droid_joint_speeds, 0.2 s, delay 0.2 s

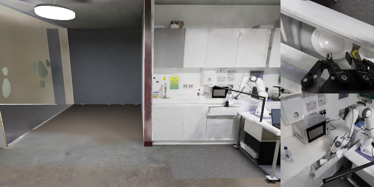R joints 47 22 24 -129 -55 136 92, 467 -234 -91, -15 -41 -90, 90 32 -29, 45. Camera 2028 2629 789, 2 -98 -21, -100 -2 0

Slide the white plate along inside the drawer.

[-0.01, 0.00, 0.01, 0.00, 0.03, -0.02, -0.02, 0.49]
